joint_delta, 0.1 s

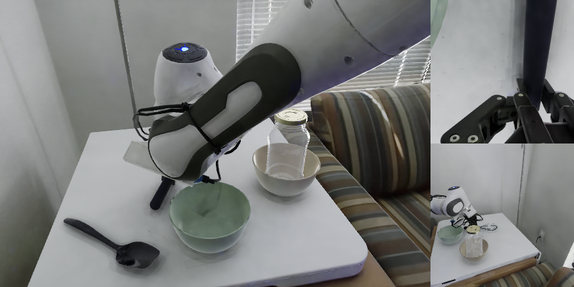R joints 29 77 -23 -62 21 154 68, 807 173 23, 36 -7 -93, 82 51 28, 22. Camera 321 471 447, 63 -58 -51, -69 -73 -2

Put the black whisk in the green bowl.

R501492501493500497496478
